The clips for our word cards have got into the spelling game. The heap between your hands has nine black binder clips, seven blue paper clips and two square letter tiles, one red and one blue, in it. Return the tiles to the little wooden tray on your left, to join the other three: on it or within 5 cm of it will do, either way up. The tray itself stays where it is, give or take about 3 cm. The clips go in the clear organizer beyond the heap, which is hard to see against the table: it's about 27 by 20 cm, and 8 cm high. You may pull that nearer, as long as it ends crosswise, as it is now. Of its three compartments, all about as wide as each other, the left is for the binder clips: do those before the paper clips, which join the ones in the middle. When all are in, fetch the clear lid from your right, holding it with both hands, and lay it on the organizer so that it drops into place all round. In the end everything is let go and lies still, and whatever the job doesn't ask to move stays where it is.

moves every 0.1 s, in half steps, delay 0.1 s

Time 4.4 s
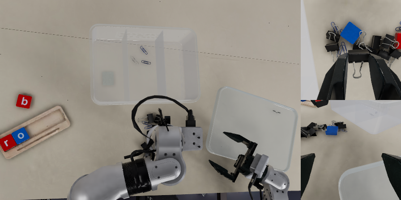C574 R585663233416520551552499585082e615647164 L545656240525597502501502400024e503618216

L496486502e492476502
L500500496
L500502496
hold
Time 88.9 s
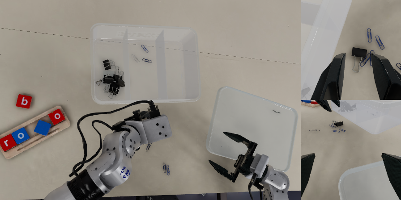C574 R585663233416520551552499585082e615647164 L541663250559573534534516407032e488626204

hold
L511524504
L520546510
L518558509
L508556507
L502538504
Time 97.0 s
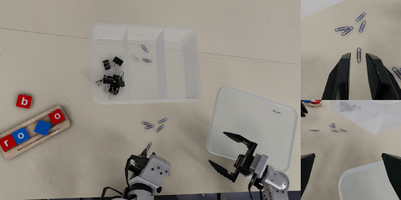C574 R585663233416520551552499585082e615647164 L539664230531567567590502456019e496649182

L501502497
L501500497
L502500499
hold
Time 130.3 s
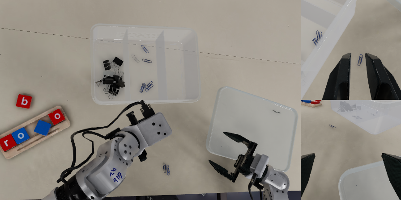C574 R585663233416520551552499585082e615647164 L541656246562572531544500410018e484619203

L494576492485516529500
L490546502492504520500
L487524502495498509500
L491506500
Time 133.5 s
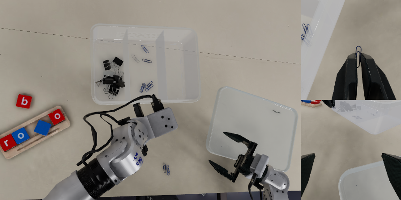C574 R585663233416520551552499585082e615647164 L541662248552583522538500408006e490618209

L506486504
L506486504
L506488504
L506492504
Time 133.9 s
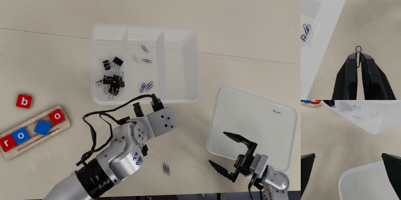C574 R585663233416520551552499585082e615647164 L541660248553582522538500408006e490617209

L503496501
hold
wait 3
L497480508505486491495
L492458517511470481495
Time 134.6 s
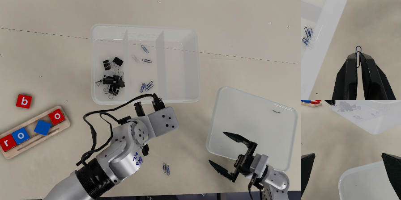C574 R585663233416520551552499585082e615647164 L541658250555579527543501410006e489618208

L487428533517448474495
L486404544520434468495
L479428563502430490495
L473462575481434511495
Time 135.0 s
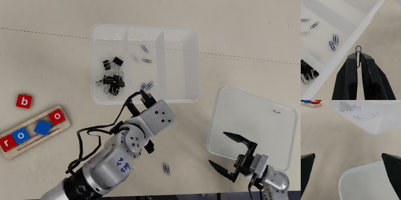C574 R585663233416520551552499585082e615647164 L538646257551568552570501429006e491618209

L472530573460454528495
L470584563452470534495
L467610551462480531495
L463608544475484527495
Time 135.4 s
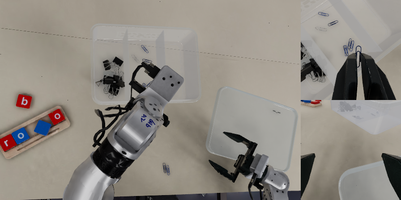C574 R585663233416520551552499585082e615647164 L539652269532585542583497444006e505613217

L470588530487492519495
L476568525496496515495
L485538516502498510495
L498514510503498507495
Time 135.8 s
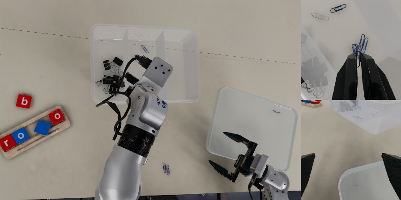C574 R585663233416520551552499585082e615647164 L537665273526589537585497448006e516613219

L500504504502500508514
L496502502502500508513
L493500503503502507509
L493498503503502505500
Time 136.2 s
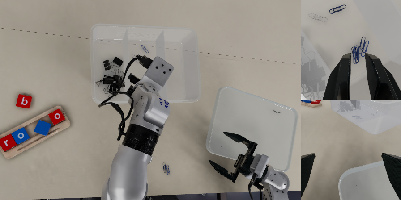C574 R585663233416520551552499585082e615647164 L538665273525589538585498448018e518613219

L494502501
L491502500
L496500502
hold
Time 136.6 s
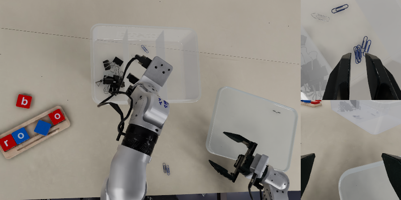C574 R585663233416520551552499585082e615647164 L538666273524589538585499448018e518613219

hold
hold
hold
hold
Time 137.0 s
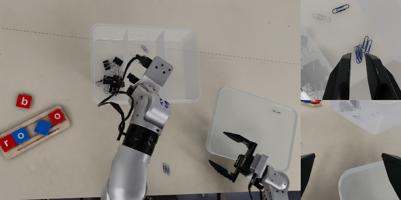C574 R585663233416520551552499585082e615647164 L537666273523589538585500448018e517613219

L503478496
L506456493
L509428478507500492500
L511412468516502486500
L522412443526524476500
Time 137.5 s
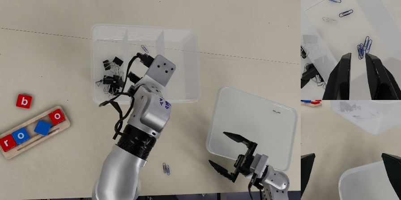C574 R585663233416520551552499585082e615647164 L535656272522587544587503450018e509612218

L538416427533546471500
L539442424525568477500
L545464426514584487500
L535494435506590499500
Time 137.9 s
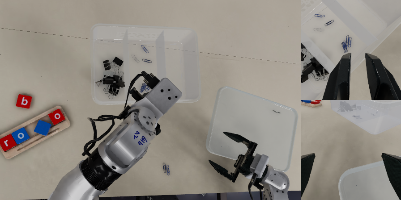C574 R585663233416520551552499585082e615647164 L540646260548577542565502424018e495613213

L527510436501590506500
L523514436500590509500
L517516439498588510500
L515518438501588511500
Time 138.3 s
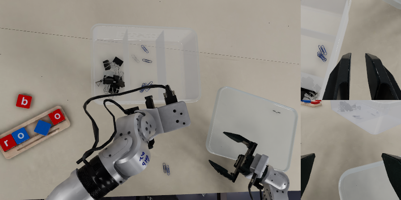C574 R585663233416520551552499585082e615647164 L545648248560579511515503401018e492609211

L516520439502586513500
L517524439505586515500
L517526439509586518500
L517534437513582523500
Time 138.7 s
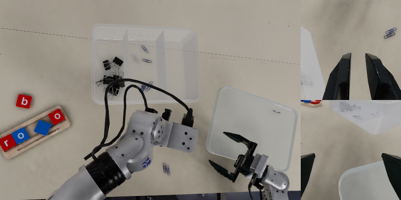C574 R585663233416520551552499585082e615647164 L549653236547586480456504410018e496608214

L518540436517580527500
L519548433523576531500
L518554434531572534500
L513550447529556528500
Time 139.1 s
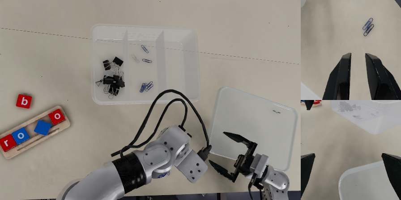C574 R585663233416520551552499585082e615647164 L552660225521595477422502438018e501609216

L510542460525542521500e536518512
L505524482514520511500e520518504
L504508494506506504500
hold
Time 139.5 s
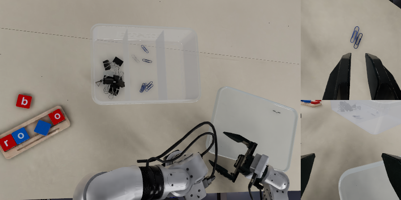C574 R585663233416520551552499585082e615647164 L553665220508599485411500454018e507610218

L505500496
L505500496
L505498497
L504498498
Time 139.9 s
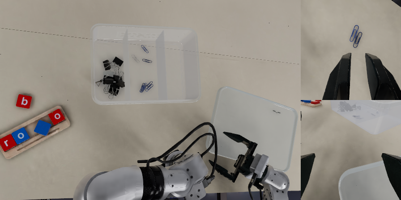C574 R585663233416520551552499585082e615647164 L553666219508599485412500453018e507610218

L504498500
hold
hold
hold
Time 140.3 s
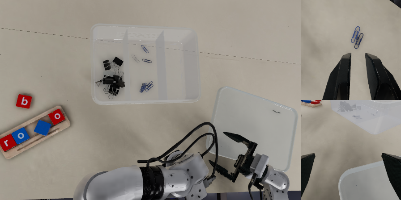C574 R585663233416520551552499585082e615647164 L554665219509598485412501453018e507611218

hold
L500526500
L500552500
L498562501
L495556504
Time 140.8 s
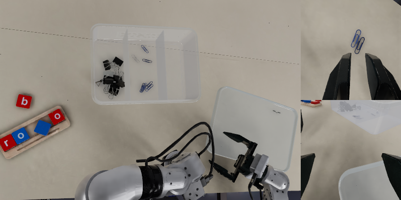C574 R585663233416520551552499585082e615647164 L554672219509598484412500452018e507614218

L497534504
L497516504
L498510501502500499483
L497510499500500500483
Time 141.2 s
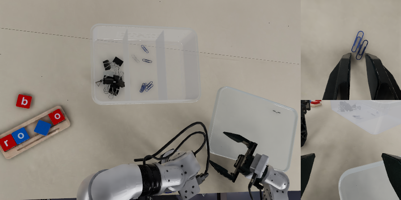C574 R585663233416520551552499585082e615647164 L554675219509598485412501453008e508616218

L495510498500500500493
L495510498500500500493
L495510498500500500493
L495490498
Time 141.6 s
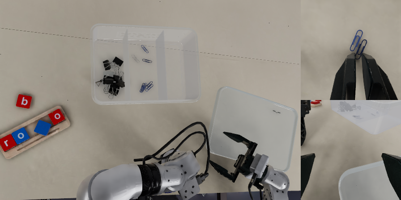C574 R585663233416520551552499585082e615647164 L554675219510598485411501454008e508616218

L495470498
L495440503
L496420506
L493428514
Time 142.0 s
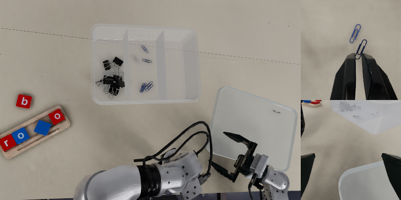C574 R585663233416520551552499585082e615647164 L553665222509599486412502453008e506612218

L494444516
L498470510
L498486505
L500494500
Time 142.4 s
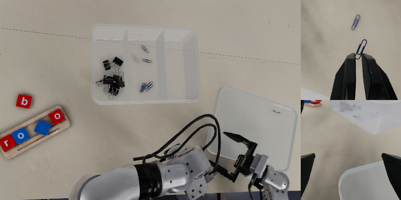C574 R585663233416520551552499585082e615647164 L552660223509598485412501453008e505608218

L500496500
L500496500
L500496500
hold
hold
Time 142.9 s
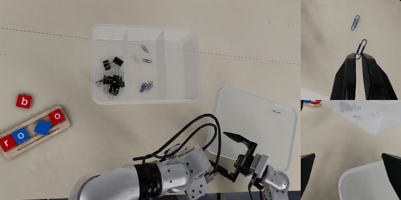C574 R585663233416520551552499585082e615647164 L552660223509598485412501453008e505608218

hold
hold
L497492512499480498493
L495486522496462495493
L491476537493434490493
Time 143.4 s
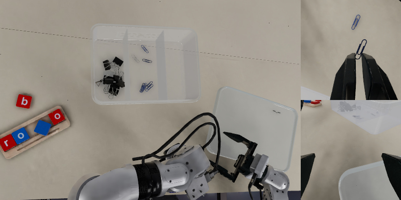C574 R585663233416520551552499585082e615647164 L552659225512598485416502445008e504607217

L489470547490418485493
L486468555490408483493
L487468557491408482493
L487470561491406480493
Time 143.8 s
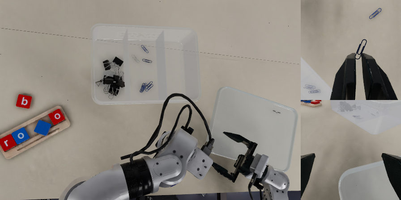C574 R585663233416520551552499585082e615647164 L549653234528596490454504411008e500607216

L484470565492406479493
L479472572493406477493
L474472576495406476493
L466480591501406473493
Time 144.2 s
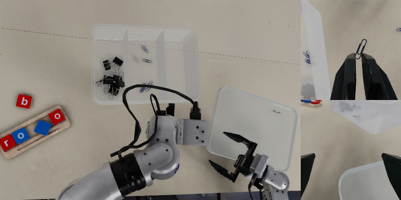C574 R585663233416520551552499585082e615647164 L545647249543590510517503402008e500609216

L462488602504408471493
L466520605503420483494
L471546602499430494494
L478572584497450504494
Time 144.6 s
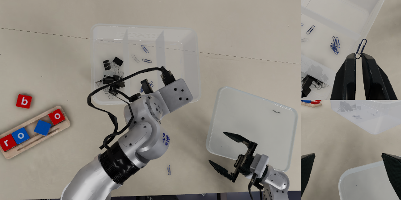C574 R585663233416520551552499585082e615647164 L542650264545585528556498417008e504614217

L476580571498464510494
L485572547501482511494
L486564531502492510494
L492538517504498509494
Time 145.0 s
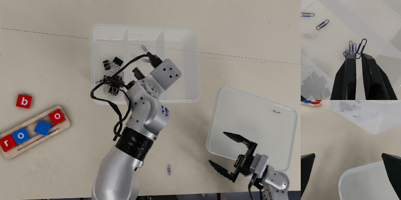C574 R585663233416520551552499585082e615647164 L541663273539586533569496428008e515616219

L504516509504502509494
L504502505503502507514
L500500504503502507513
L497500504503502507509
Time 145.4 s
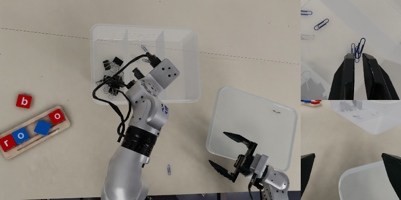C574 R585663233416520551552499585082e615647164 L542666273538586533570497428019e518617219

L497500504503504507500
L499498503503504507500
L499498503503504507500
hold
